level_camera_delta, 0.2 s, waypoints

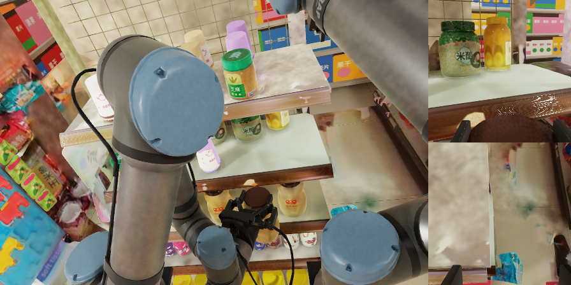R 216 294 648, 5 88 47, 100 -2 -8, 88. L -40 686 574, 38 5 92, 93 1 -38, 76. Camera 1231, -15 62 77, 97 24 0

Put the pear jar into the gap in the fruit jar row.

L497515503500499500460
